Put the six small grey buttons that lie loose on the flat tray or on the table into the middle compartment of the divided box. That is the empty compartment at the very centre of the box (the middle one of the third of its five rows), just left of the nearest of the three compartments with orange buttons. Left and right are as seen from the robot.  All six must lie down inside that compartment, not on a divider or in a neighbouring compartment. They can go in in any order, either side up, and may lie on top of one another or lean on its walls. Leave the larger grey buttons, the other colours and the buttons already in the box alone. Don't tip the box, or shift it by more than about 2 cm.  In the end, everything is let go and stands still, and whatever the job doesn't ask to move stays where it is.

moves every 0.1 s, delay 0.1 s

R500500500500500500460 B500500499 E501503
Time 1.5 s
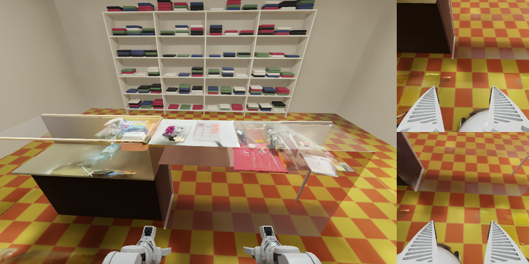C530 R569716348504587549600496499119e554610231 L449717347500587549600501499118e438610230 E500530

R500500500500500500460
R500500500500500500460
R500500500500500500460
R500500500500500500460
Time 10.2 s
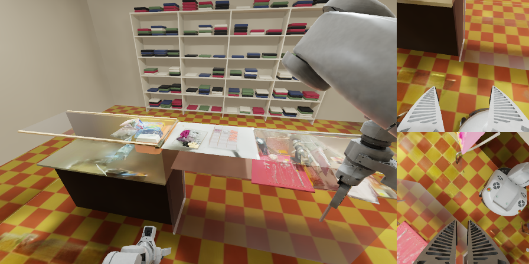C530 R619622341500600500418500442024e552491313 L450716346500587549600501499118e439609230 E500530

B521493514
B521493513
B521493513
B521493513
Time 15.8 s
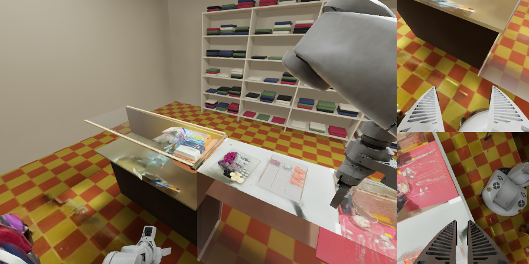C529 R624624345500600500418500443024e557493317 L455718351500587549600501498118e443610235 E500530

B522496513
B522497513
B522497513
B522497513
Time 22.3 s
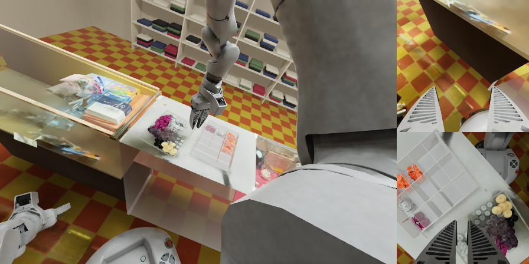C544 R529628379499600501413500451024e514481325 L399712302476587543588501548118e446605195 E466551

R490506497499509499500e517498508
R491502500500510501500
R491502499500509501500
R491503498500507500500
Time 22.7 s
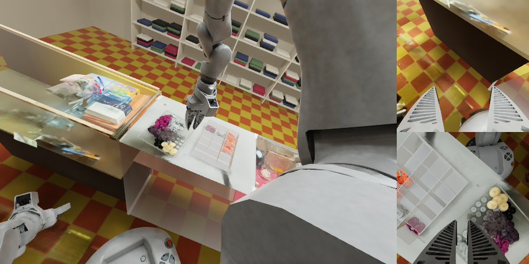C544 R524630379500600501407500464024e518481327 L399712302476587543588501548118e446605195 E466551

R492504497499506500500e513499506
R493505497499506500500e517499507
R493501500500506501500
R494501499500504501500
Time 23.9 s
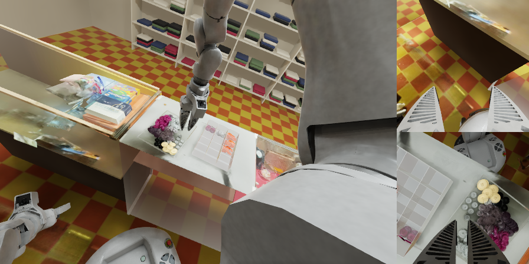C544 R519633379500600501402500480024e522482329 L399712302476587543588501548118e446605195 E466551

R497502497499502500500
R497502497499503500500
R497502497
R497502498500502500500
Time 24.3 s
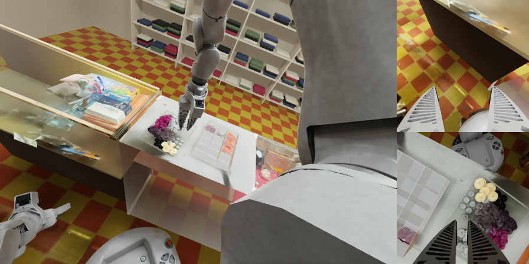C544 R518633379500600501402500482024e522482329 L399712302476587543588501548118e446605195 E466551

R497502498500502500500
R497502497499502500500e503501502
R497502498499502500500e504501502
R497502498499503501500
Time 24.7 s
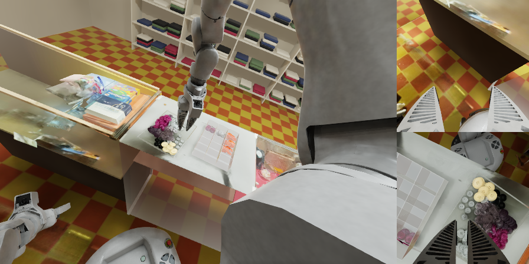C544 R517634379500600501401501485024e522482330 L399712302476587543588501548118e446605195 E466551

R497502497
R498501497
R498501497
R498501497
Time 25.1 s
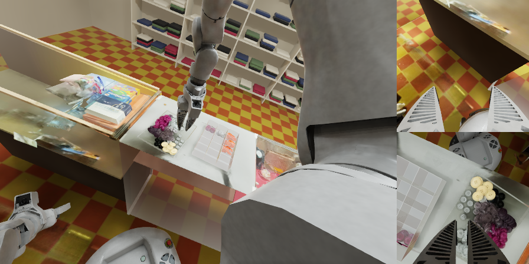C544 R516634378500600501401500486024e522483330 L399712302476587543588501548118e446605195 E466551

R499501497
R499501498
R499501498
R499501497
R499501497
R499501497
R499501497
R499501497
R499501497
R499500498
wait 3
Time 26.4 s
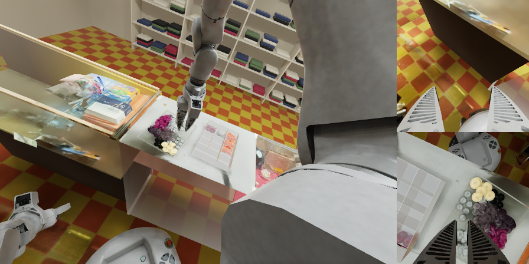C544 R516634378500600500401500487024e522483330 L399712302476587543588501548118e446605195 E466551

hold
R502503502501498499500e499502500
R507510507502491499500e498506503
R511518511503481498500e497512506
R509524509501474499500e497516508
R503526503499473500500e497518509
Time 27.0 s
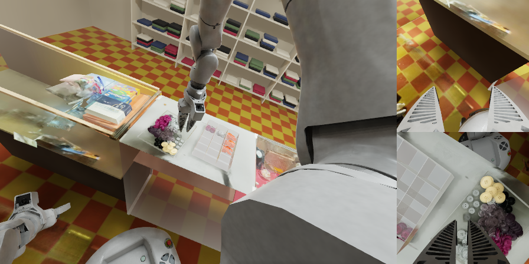C544 R519640381501600502407502464024e521486332 L399712302476587543588501548118e446605195 E466551

R500523498498476501500e498516507
R498515496498484501500e499510504
R499507497499493501500e500504502
R499503499
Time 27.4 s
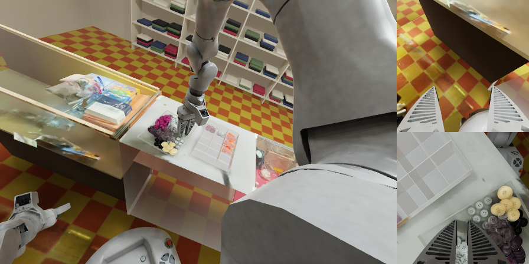C544 R519646380500600501417501444023e520491334 L399712302476587543588501548118e446605195 E466551

R499502499
R500502499
R500502499
R500502499
R500502499
R500502499
R500502499
R500502499
R500502499
R500502499
R500502499
R500502499
R500502499
R500503499
R500503499
R501503500
R502503501
R502503501
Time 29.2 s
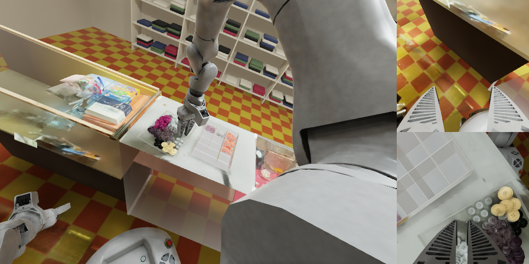C544 R519646381500600501418500443023e521491334 L399712302476587543588501548118e446605195 E466551

R503502502
R504502502
R504502503
R505502503
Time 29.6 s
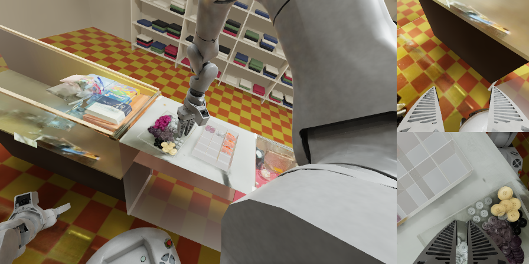C544 R519646381499600500418499443023e521491334 L398712302476587543588501548118e446605195 E466551

R505502504e496503501
R506502504e495503501
R506503505
R506502505
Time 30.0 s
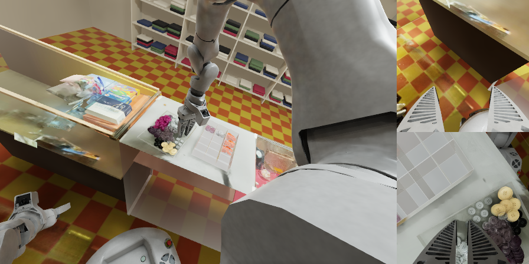C544 R519646381498600500418498443024e520492334 L398712302476587543588501548118e446605195 E466551

R506502505
R506502505
R506502505
R506502505
R506502505
R506502505
R506502505
R507502505
R507502505
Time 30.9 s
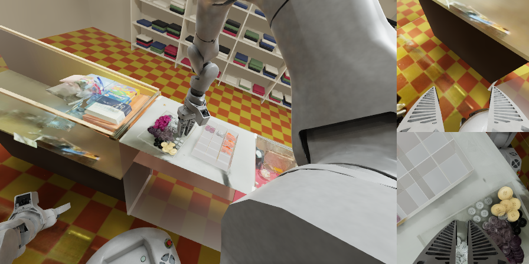C544 R519646381498600499418498443024e520492334 L398712302476587543588501548118e446605195 E466551

R507502505
R507502505
R507502505
R507502504
R507502504
R507502505
R507501505
R506501505
R505501505
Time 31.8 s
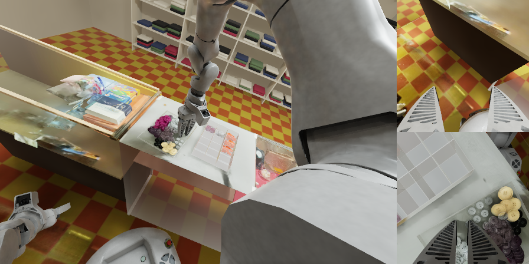C544 R519646381498600499418498443024e520492334 L398712302476587543588501548118e446605195 E466551

R505501505
R505501505
R505501505
R505501505
R505501505
R505501505
R505501505
R505501505
R505501505
R505501505
R505501505
R505501505
R505501505
R505501505
R505500505
R505500505
R505500504
R505500505
R505500505
R505499505
R505499505
R505500504
R505500504
R505500504
R505500505
R505500505
R505500504
R505499504
R505499505
R505500505
R505500504
R505500505
R505500505
R505499504
R505499504
R505499504
R505499504
R504498504
R501498504
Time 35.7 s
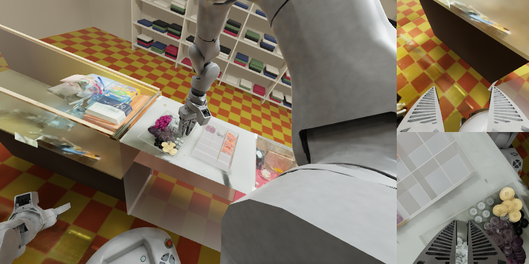C544 R520646381499600500418499443024e520491334 L398712302476587543588501548118e446605195 E466551

R501499503
R501500502
hold
hold
R500500502
R500500502
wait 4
R498500500500496499500e497499499
R495499498501487499500e493496496
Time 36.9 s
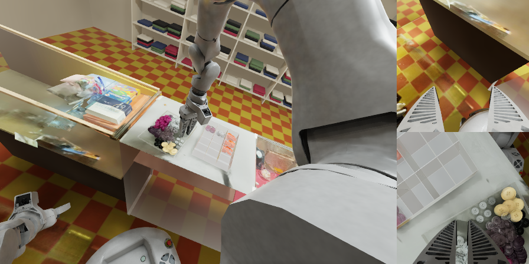C544 R521645382500600500419500442024e520491334 L398712302476587543588501548118e446605195 E466551

R488499492501478500500e490492492
R481499484500473501500e488490490
R480499481499474501500e488491490
R484499484498482501500e491494493
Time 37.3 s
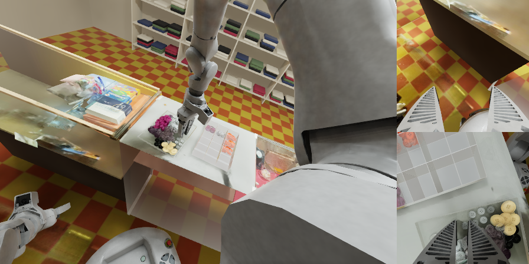C544 R518644378501600501440502420024e517488331 L399712302476587543588501548118e446605195 E466551

R491500492499492501500e496498498
R495501497
R497502498
R497502498
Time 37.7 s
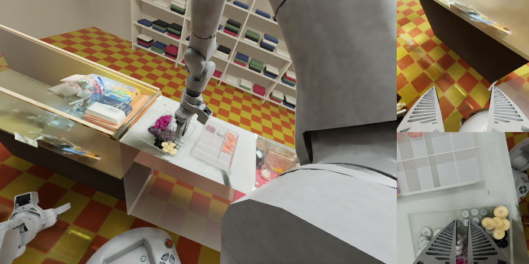C544 R515644376500600501450500414024e515486329 L399712302476587543588501548118e446605195 E466551

R497502498
R497502499
R497502499
R497502499
R497502499
R497502498
R498502498
hold
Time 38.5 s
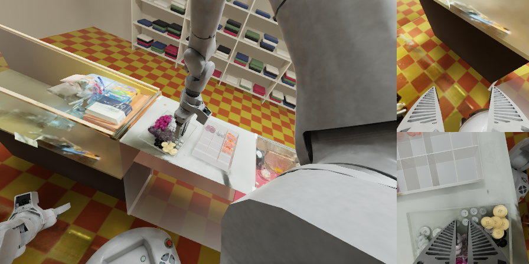C544 R515644376499600501450500413024e515486329 L399712302476587543588501548118e446605195 E466551

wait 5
R501502502500500500488
R501503503500500500488
R501503504
R502504503
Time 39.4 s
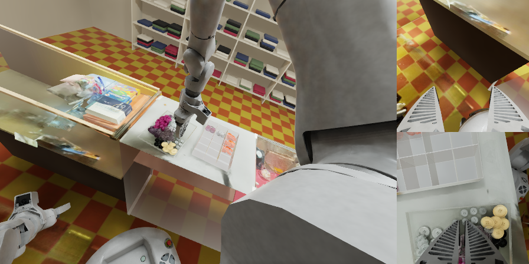C544 R514644376499600501450500413010e515487329 L399712302476587543588501548118e446605195 E466551

R503504502
R503504502e506503506
R502504503e506502506
R501503500
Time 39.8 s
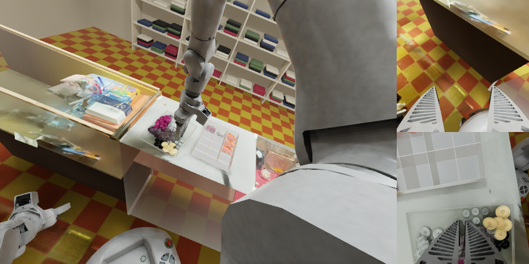C544 R515645376499600501450500413011e516487330 L398712302476587543588501548118e446605195 E466551

R502502500
R501502500
R501502501
R502502501
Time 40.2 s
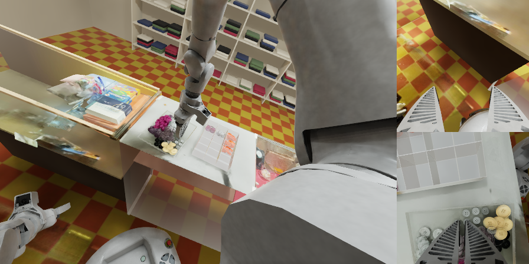C544 R515645377499600501450501413011e517488331 L399712302476587543588501548118e446605195 E466551

R503502501
R503502501
R504502502
R505502502
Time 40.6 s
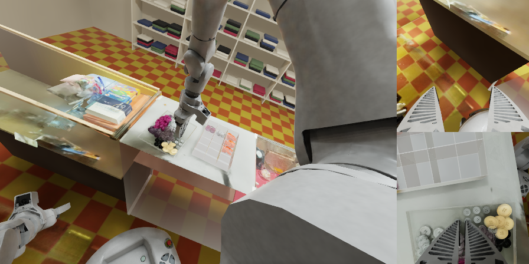C544 R514646377499600501450500413011e517488331 L399712302476587543588501548118e446605195 E466551

R505501502
R505501501
R505501501
R505501501
R504501501
R504501501
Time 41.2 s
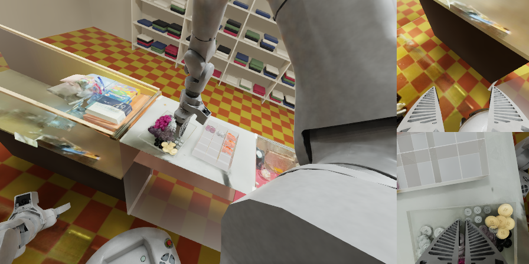C544 R515646378499600501450500413011e518488331 L398712302476587543588501548118e446605195 E466551

R503501500
R503501500
R503501500
R502501500
R502501500
R502501500
R502501500
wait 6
R499501499
R498501498
R497501497
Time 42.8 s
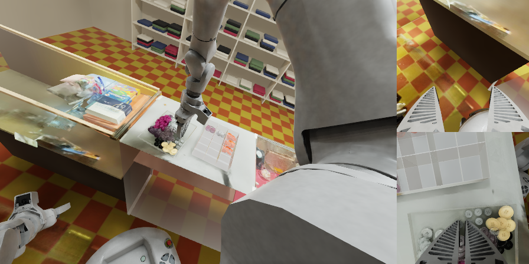C544 R516646377500600500450500413011e518488331 L398712302476587543588501548118e446605195 E466551

R496501497
R495501498
R494500498
R494501499
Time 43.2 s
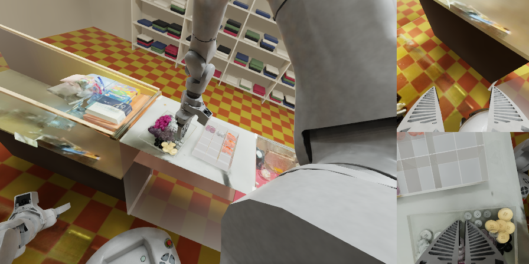C544 R517646376500600500450500413011e517488331 L398712302476587543588501548118e446605195 E466551

R494503500
R494503500
R494503501
R494503502
R495503503
R495502504
R496502505
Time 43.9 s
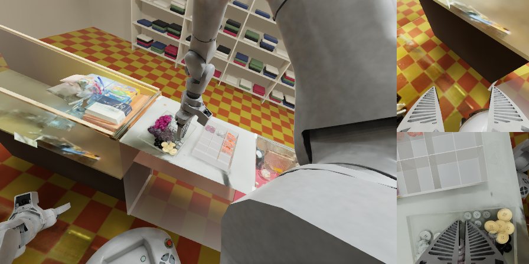C544 R516646376500600500450500413011e518488331 L399712302476587543588501548118e446605195 E466551

R497502505
R498502506
R499502505
R500502504
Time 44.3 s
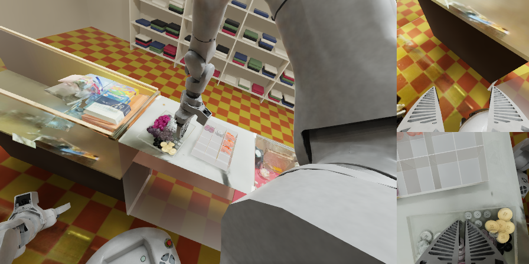C544 R515646377499600500450499413010e517488332 L398712302476587543588501548118e446605195 E466551

R500502504
R498502503
R498502503
R498501503
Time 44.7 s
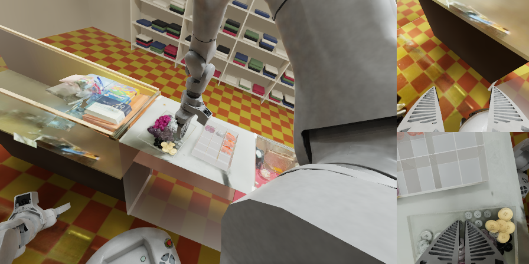C544 R516646377500600500450500413010e518489332 L398712302476587543588501548118e446605195 E466551

R497501503
R497502503
R497502503
R497501503
R497501503
R497502503
R497502503
R498501504
R499501504
R500502504
R501502505
R501501505
R502501505
R502502505
R500502503
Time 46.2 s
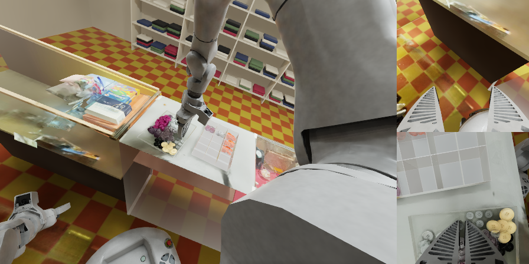C544 R517646378499600500450500413011e518488332 L398712302476587543588501548118e446605195 E466551

R500502503
R500502503
R500502503
R500502503
R500501503
R500501503
R500502503
R500502503
R500501503
R500501503
R500502503
R500502503
R500501503500500500513
R500501503500500500513
R500502502500500499509
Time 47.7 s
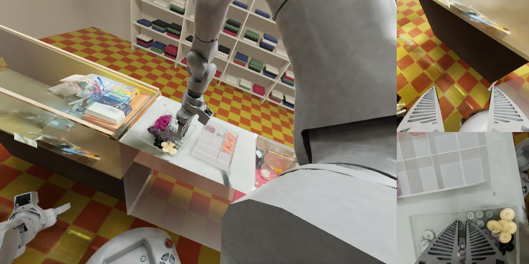C544 R517646378499600500450500413021e518489332 L398712302476587543588501548118e446605195 E466551

R499502501
R499502501
R498502500
R498502500
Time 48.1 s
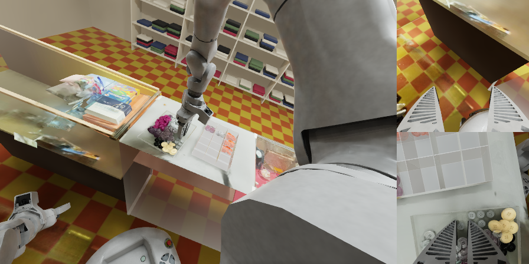C544 R517646378500600500450500413023e518489332 L398712302476587543588501548118e446605195 E466551

R498502500
R499502500
R499502500
R498502500
R498502500
R498502500
R498502500
R498502500
R499502500
R499502500
R499502500
R498502500
R498502500
R499501500
R499499500
R499499501
R499500502
R499500503
R499500504
R500500504
R500500504
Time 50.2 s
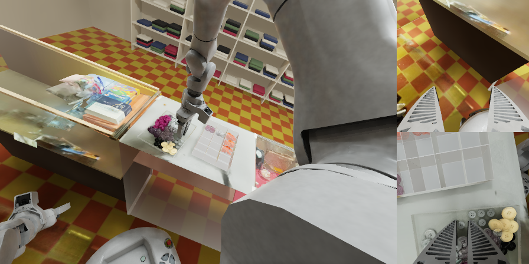C544 R517646379500600500450500413023e518489332 L398712302476587543588501548118e446605195 E466551

R500500502
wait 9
R500501502
R499501503
R499502503
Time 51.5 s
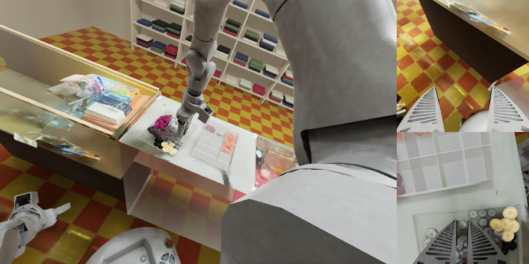C544 R517645380500600500450500413023e518489332 L398712302476587543588501548118e446605195 E466551

R499502502
R500503500
R500504500
R500505500
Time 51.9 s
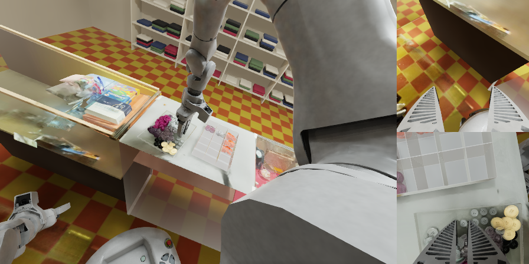C544 R517645380500600500450500413023e518490332 L398712302476587543588501548118e446605195 E466551

R499505500
R499505500
R499504501
R498503501
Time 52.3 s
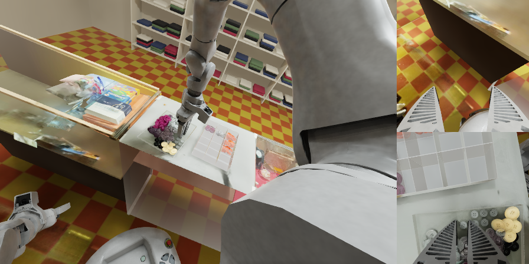C544 R517646380500600500450500413023e518490333 L398712302476587543588501548118e446605195 E466551

R498503501
R498502501
R498502501
R498503501
R498503501
R498502501
R498502501
R498503501
R498503501
R498502501
R498502501
R498503501500500501488
R498503501500500501488
R498502501500500501494
R498501501
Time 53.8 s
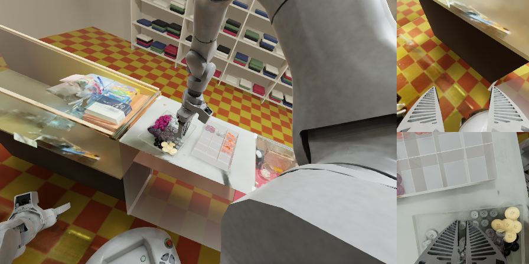C544 R518647380500600500450500414015e518490333 L398712302476587543588501548118e446605195 E466551

R498501501
R498502501
R498502501501499500507
R498502501
R498501501
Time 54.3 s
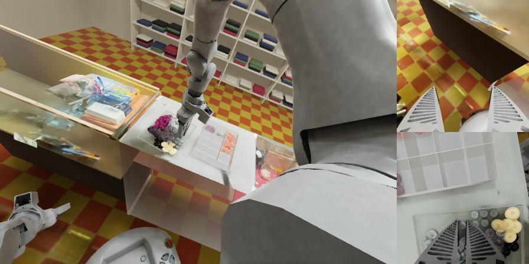C544 R518647380500600500450500413015e518490333 L398712302476587543588501548118e446605195 E466551

R498501501
R497502501
R497502501
R497502501
R497502501
R497501501
R497501501
R497502501
R497502500
R497501500
R497484501e500489495
R499452500e503467483
R501441500e504461478
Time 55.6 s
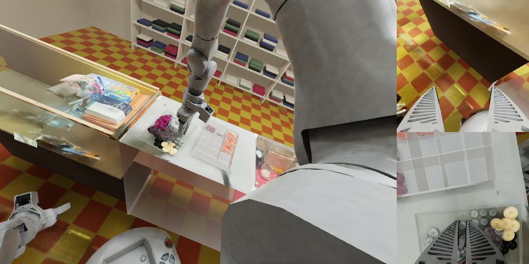C544 R518642379500600500451500413015e519487331 L399712302476587543588501548118e446605195 E466551

R501464504e503477486
R500489502
R500498500
R500499500
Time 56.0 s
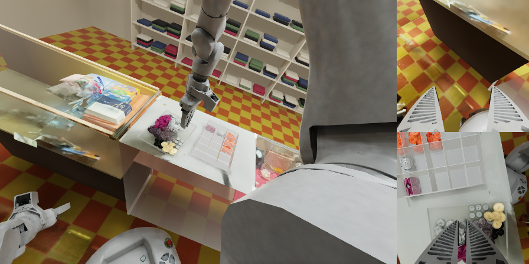C544 R518630380500600501450500413015e520479326 L399712302476587543588501548118e446605195 E466551

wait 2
R503499501500503500500e501500501
R512500504500509500500e503501502
R523500507501517499500e505501504
R534501506502524499500e507502505
R544502504502530499500e509502506
